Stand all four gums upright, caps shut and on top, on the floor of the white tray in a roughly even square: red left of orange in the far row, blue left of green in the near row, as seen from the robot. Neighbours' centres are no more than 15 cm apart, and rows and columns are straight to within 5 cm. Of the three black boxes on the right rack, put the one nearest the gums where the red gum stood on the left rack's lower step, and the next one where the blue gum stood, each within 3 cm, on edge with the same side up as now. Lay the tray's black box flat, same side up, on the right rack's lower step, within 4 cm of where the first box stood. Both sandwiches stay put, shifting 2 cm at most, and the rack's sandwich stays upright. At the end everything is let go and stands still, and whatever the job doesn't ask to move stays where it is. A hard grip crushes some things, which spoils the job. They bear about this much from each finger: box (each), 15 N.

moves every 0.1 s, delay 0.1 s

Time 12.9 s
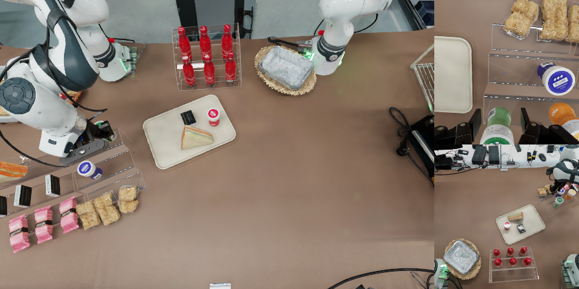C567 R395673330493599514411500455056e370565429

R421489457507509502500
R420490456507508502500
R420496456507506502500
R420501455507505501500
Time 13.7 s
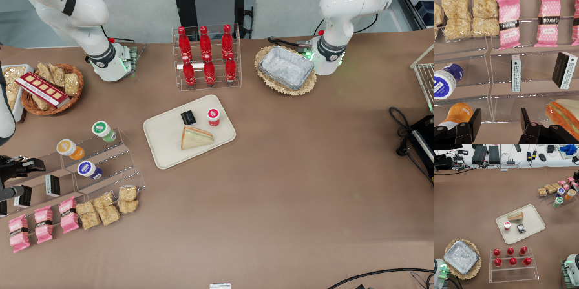C567 R345674306491597523404498471056e361577407

R490543488502497499500
R498532493501497499500
R501515495500497499500
R501503496499497499500
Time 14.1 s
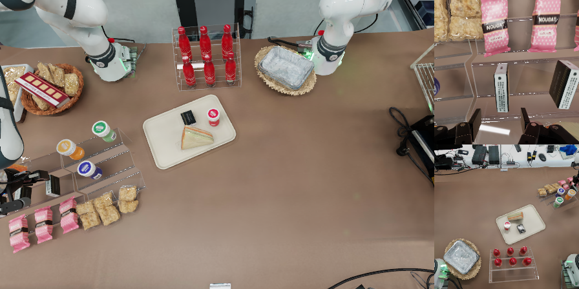C567 R341689303491596525404499471056e359583399

R501496497
R502495498
R502496499
R502496500
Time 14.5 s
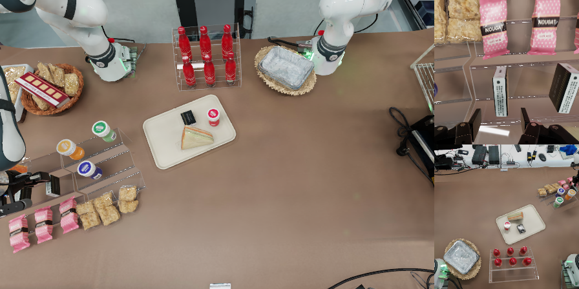C567 R341689302491597525404499471056e359584398

R502497501
R502497501
R501498502
R500498502
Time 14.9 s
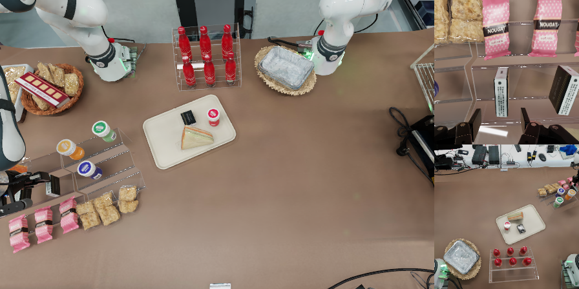C567 R341689302491597524405499469056e359584398

R499499502
R499499503
R499500503
R500501503
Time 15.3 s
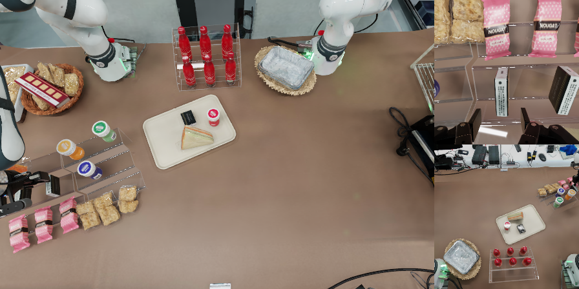C567 R341688302491597524405499469056e359583399

R500501503
R500501503
R500501503
R500500502
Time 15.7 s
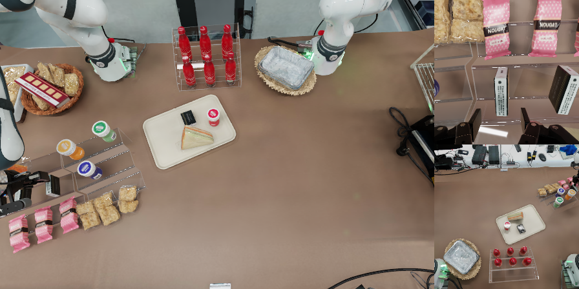C567 R341689302492597524405499469056e359583399

hold
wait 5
R501508497
R502515494
R501528493
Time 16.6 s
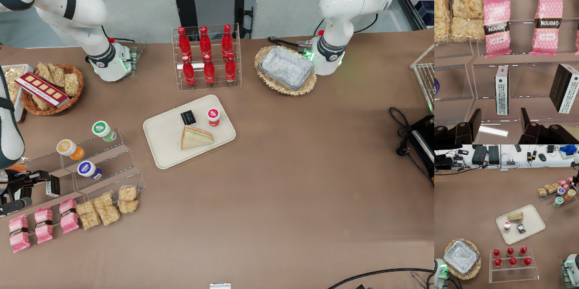C567 R341689303492597524405500469056e359583399

R501539492
R499540494
R498537496
R498527496
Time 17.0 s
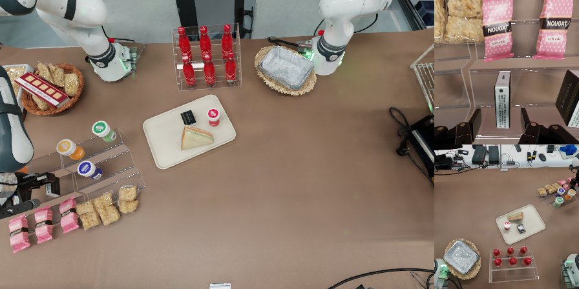C567 R342697303492597525405500468056e359585397

R498519496
R498512496
R498509495
R498507495
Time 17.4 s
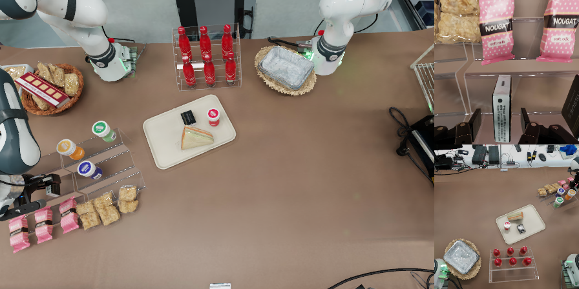C567 R341702304492596525405500468056e358586396

R499506495
R499506495500501500462
R499506495500501500462
R499506495500501500465
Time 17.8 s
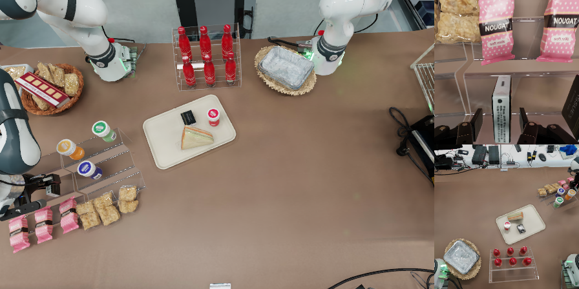C567 R341702304492597525405500468047e358586395

R499505495500501500476
R499504494499501500486
R500502494
R500501495
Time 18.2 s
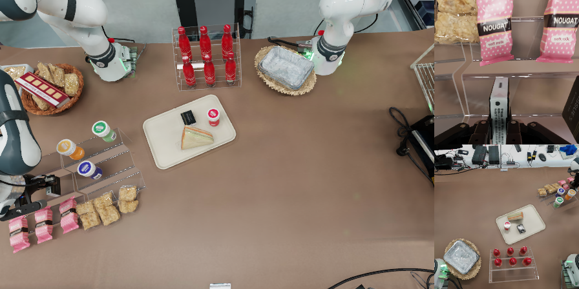C567 R341703303492597525405500468018e358587395

R500501496
R501500497
R501500499
hold
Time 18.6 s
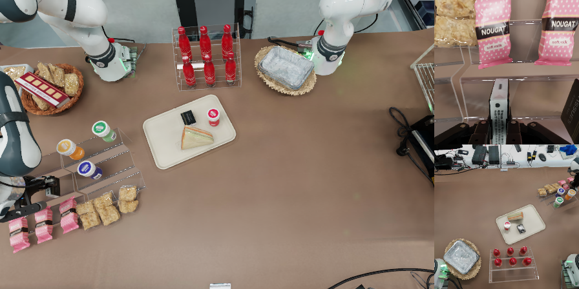C567 R341704302492597524405500469018e358588394

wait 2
R502492499
R503485497
R512465497
R521448498
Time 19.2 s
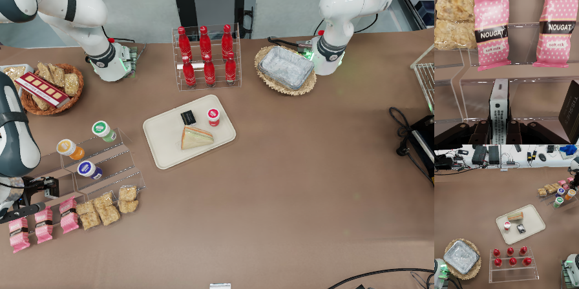C567 R341702301492597523405499469018e358587395

R533437504502499500500
R541433508
R537445512
R529459513
